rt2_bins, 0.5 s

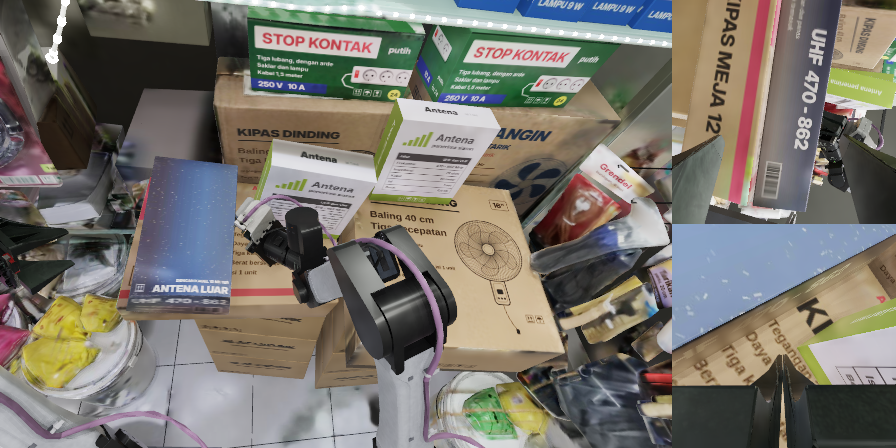R 427 83 237, 56 76 -33, 83 -49 27, 0. L 344 411 278, 80 -54 -26, 18 -20 96, 87. Camera -2 4 914, 57 -12 -81, 0 -99 15

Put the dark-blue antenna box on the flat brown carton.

0 129 159 127 130 127 139 255 128 128 128 128 128 128 0
